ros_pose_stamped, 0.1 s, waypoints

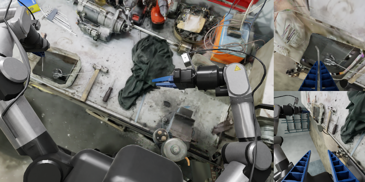R 405 38 229, -31 87 -39, 13 -37 -92, 41. L 351 588 120, -3 6 -100, 49 -87 -6, 4. Camera 141 10 996, 25 11 -96, 40 -92 0
right_pose: {position: {x: 0.4052, y: 0.0378, z: 0.2293}, orientation: {x: -0.821, y: -0.143, z: 0.094, w: 0.544}}
right_gripper: {position: 0.0409}
left_pose: {position: {x: 0.3511, y: 0.5878, z: 0.1205}, orientation: {x: -0.966, y: -0.256, z: 0.007, w: 0.031}}
left_gripper: {position: 0.0042}

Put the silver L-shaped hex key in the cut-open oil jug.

right_pose: {position: {x: 0.4053, y: 0.0377, z: 0.2293}, orientation: {x: -0.823, y: -0.142, z: 0.097, w: 0.542}}
right_gripper: {position: 0.0415}
left_pose: {position: {x: 0.3511, y: 0.5876, z: 0.1023}, orientation: {x: -0.966, y: -0.256, z: 0.003, w: 0.028}}
left_gripper: {position: 0.0000}
